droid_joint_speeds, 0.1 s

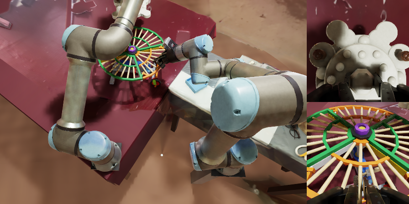R joints 98 -87 128 -161 -54 130, 465 56 198, 32 64 -70, 91 -40 5, 11. L joints 75 -36 25 -89 -86 161, 883 224 255, 20 2 -98, 10 -100 0, 44. Camera -198 44 975, 47 3 -88, 3 -100 -1

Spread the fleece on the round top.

[0.00, 0.00, 0.00, 0.00, 0.00, 0.00, 0.88, 0.00, 0.03, -0.26, 0.22, 0.00, 0.00, 0.95]
